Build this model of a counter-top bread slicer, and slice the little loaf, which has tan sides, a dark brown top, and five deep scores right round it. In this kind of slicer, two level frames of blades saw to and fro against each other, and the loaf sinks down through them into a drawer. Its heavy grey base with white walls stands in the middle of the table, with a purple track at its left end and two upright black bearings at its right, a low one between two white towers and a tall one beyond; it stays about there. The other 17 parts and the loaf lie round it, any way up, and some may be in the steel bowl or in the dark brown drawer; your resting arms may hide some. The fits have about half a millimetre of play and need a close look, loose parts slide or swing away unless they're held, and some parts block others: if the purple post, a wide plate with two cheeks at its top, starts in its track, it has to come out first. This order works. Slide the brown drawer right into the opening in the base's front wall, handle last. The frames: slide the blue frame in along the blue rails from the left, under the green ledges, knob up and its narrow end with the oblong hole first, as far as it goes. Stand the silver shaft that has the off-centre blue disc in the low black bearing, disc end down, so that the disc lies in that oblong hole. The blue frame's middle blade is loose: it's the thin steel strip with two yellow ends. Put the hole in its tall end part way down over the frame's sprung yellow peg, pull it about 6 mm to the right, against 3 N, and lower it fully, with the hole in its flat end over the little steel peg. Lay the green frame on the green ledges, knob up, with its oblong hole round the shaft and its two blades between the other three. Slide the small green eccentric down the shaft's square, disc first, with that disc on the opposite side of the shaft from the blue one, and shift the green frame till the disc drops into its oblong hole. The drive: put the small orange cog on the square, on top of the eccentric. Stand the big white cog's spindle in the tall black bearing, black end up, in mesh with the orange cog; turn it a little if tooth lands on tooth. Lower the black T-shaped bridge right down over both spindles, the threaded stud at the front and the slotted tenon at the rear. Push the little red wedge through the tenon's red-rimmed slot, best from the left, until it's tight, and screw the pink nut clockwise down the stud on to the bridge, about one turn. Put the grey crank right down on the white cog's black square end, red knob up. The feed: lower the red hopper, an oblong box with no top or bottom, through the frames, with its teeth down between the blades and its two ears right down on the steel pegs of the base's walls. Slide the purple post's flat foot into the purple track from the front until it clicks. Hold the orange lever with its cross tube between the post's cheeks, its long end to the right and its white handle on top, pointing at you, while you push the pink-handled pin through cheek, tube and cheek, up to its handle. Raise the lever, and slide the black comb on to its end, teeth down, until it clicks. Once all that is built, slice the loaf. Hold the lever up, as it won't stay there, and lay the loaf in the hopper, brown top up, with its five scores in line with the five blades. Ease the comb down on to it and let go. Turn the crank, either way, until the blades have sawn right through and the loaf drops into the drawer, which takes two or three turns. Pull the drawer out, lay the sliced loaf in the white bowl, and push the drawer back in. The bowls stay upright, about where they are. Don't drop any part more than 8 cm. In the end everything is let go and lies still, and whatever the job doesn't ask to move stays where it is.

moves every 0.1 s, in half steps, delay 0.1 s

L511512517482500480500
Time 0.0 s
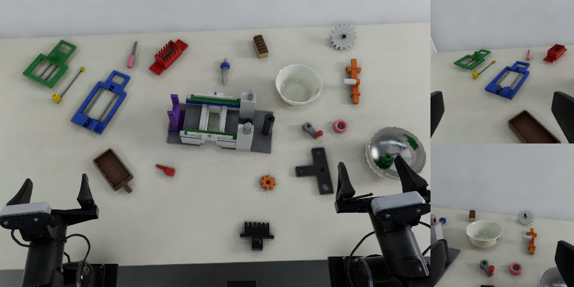C567 R575650308492511599599493509100 L422658302485523596599511513100

L523524536464502459500
L535528555451498442494
L542522569449492435494
L549526576447482433500
L553532577445476435500
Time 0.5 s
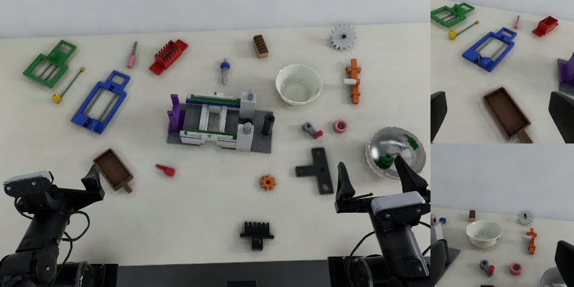C567 R575650308492511599599493509100 L427665310496555583598485514094

L557534578446470439491
L560534579443468442491
L565538578441464444500
L569542577438462445500
L572548575436458447487
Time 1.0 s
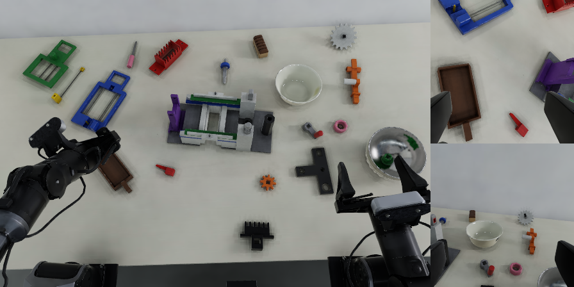C567 R575650308492511599599493509100 L438672326509583555580460546086

L573548576435456449487
L575548576435454451494
L578546574433454452500
L578546572433454452500
L578544572433454452500
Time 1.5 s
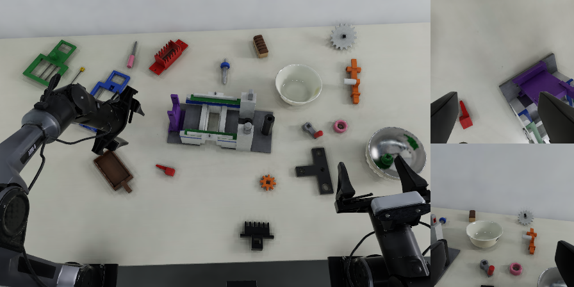C567 R575650308492511599599493509100 L452682343527594521546468583073

L579544571433454452500
L577542570431452452500
L550526544452468467500
L527510516473482482500
L510498500490494492500
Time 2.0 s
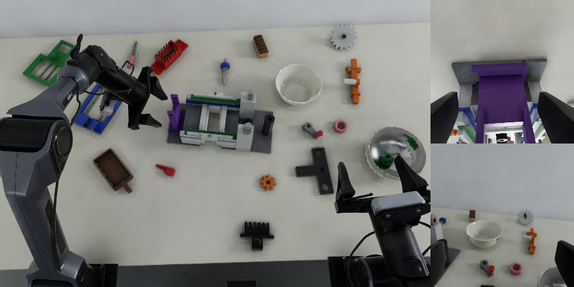C567 R575650308492511599599493509100 L466691357550587495514497599073

L504496499495498495500
L504496499
hold
hold
hold
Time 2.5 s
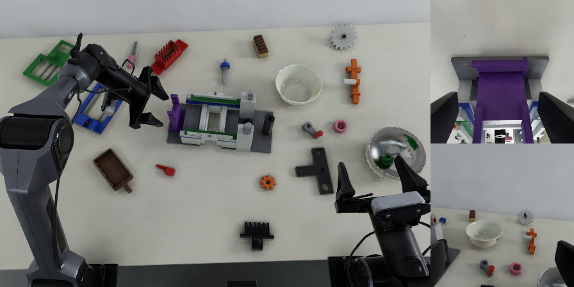C567 R575650308492511599599493509100 L467691357552585494513499599073

hold
hold
hold
L514518501498500491500
L529534500496498481500
L536544502495498476500
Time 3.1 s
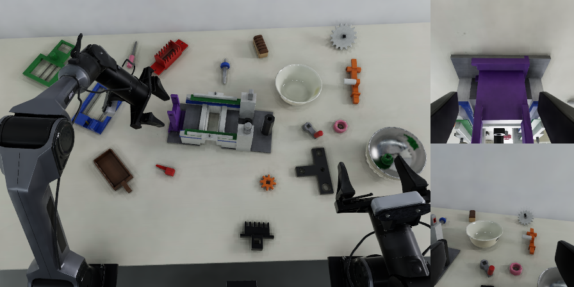C567 R575650308492511599599493509100 L468692357555584493512501599073

L539548500497498477500
L531542499499500487500
L525536497
L515522497
L511514496
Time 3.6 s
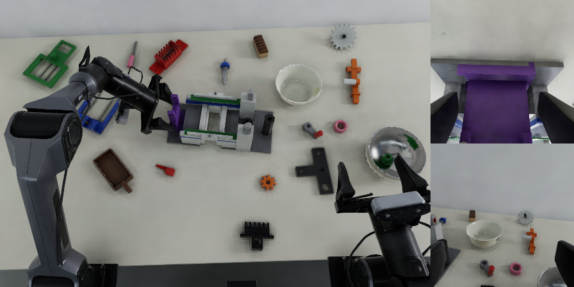C567 R575650308492511599599493509100 L473699358564576492510502599073

L507508487502502500490
L504508480502502500490
L503506476502502500494
L503500476
L502494474
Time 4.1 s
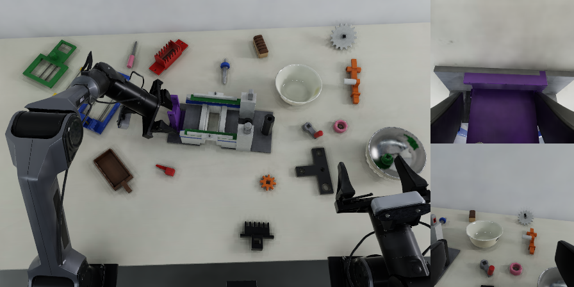C567 R575650308492511599599493509100 L474702356564576492509503600063

L501496466
L501496457
L500496461
L501496467
L503494476
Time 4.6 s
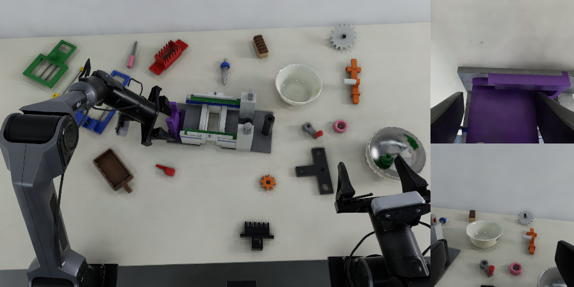C567 R575650308492511599599493509100 L473702350564576492509503600063

L503494478
L503494478
L501494476
L502494474
L503494478
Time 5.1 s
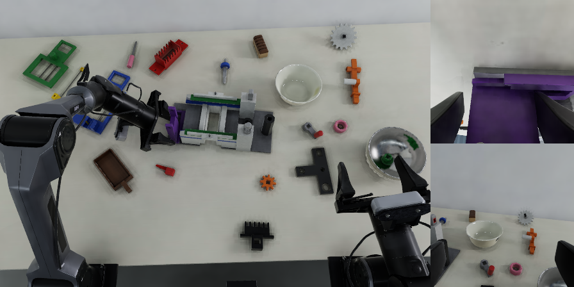C567 R575650308492511599599493509100 L473702347564576492509502600063

L504494482
L503494488
L502494490
L502494490
L504494491
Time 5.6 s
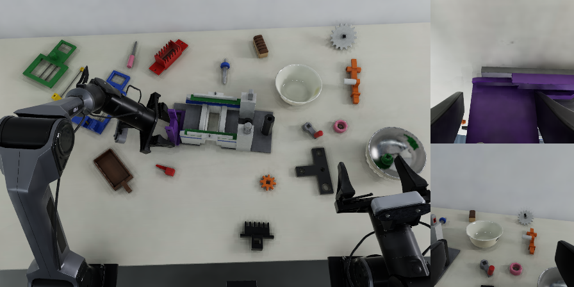C567 R575650308492511599599493509100 L473702345564576492509502600063

L504496493
L503498497
hold
hold
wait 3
L500500498498500500460
